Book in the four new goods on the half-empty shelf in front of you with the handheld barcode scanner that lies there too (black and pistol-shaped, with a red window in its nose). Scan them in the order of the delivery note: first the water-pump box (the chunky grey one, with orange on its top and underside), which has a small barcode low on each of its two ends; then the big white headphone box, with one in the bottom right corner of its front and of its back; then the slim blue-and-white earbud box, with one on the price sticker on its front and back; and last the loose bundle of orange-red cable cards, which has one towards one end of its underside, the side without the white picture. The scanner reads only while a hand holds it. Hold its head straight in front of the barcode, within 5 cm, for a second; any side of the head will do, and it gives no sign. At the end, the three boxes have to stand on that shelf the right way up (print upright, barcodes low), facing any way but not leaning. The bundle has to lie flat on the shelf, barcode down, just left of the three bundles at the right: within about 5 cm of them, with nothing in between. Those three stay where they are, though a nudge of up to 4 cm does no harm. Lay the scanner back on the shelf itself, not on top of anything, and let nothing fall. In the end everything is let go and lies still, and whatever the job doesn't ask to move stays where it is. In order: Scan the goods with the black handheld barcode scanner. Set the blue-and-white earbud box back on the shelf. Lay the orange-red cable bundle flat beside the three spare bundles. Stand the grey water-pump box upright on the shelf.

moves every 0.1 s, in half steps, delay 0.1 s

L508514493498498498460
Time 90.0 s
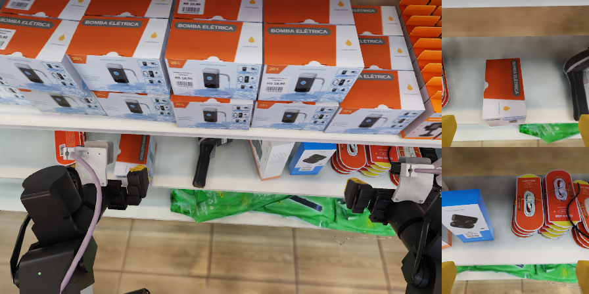C561 R579638306504556583600498497094 L447633315511547587599498489094

L515530487494496498460
L537564480488498495480
L552578474486500493500
L567590490483502491500
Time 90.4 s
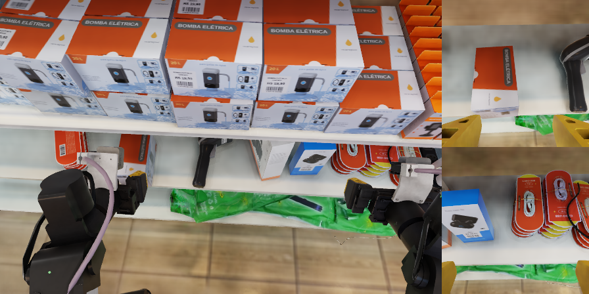C561 R579638306504556583600498497094 L453643312515554583599495485053

L573592507482504493500
L578588535482500497500
L582586557480496503500
L583576571484490507500
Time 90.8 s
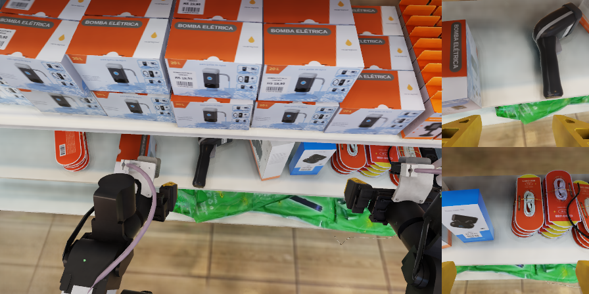C561 R579638306504556583600498497094 L470656316523560576597492476053

L579566571489486511500
L564550564495486510500
L556530560501488508500
L538514560504490504500
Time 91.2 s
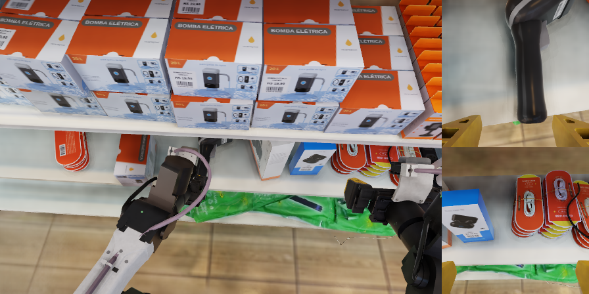C561 R579638306504556583600498497094 L483672326518570569597497477053

L528514556506492502500
L513504539506494500500
L510490523506496498500
L507476516508496497500
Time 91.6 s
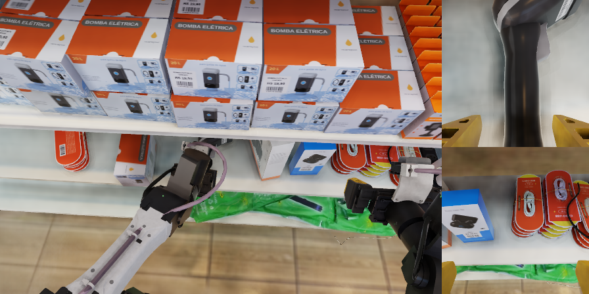C561 R579638306504556583600498497094 L486677331515571569598499479053

L507476516508496497500
L507476516508498497500
L507476516508498495500
L507480514506498498500
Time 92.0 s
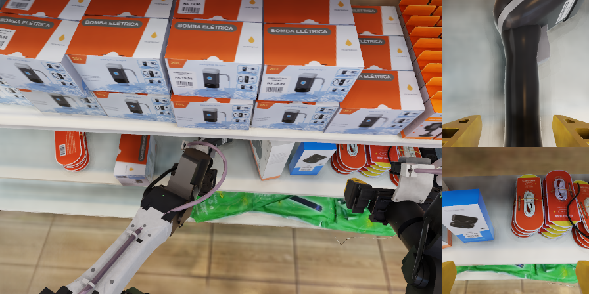C561 R579638306504556583600498497094 L486675332515570570598499480053

L505488508
L502494504
hold
hold
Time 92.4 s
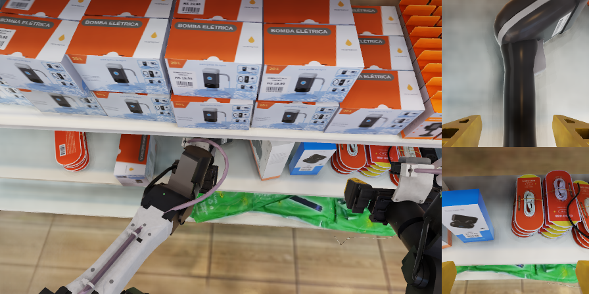C561 R579638306504556583600498497094 L487674333515568571598498481053

hold
L505508516502500498500
L512516531504500498500
L515532543
L511544545
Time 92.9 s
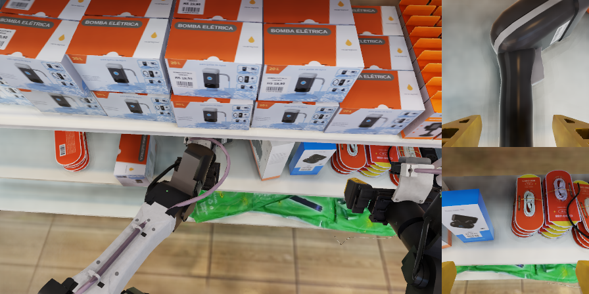C561 R579638306504556583600498497094 L489676337516567573598498481053

L505552540
L498554534494500502500
L491538519494500502500
L493520509
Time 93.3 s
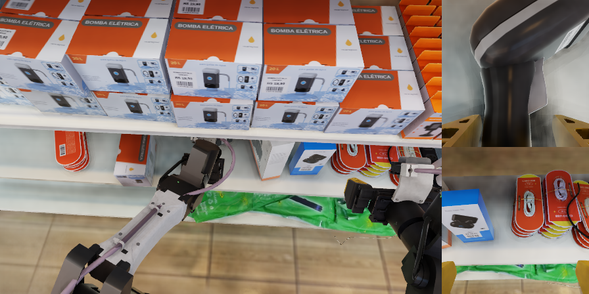C561 R579638306504556583600498497094 L490685343514569571598499482053

L496500504
L496498504
L496498504
L496498504
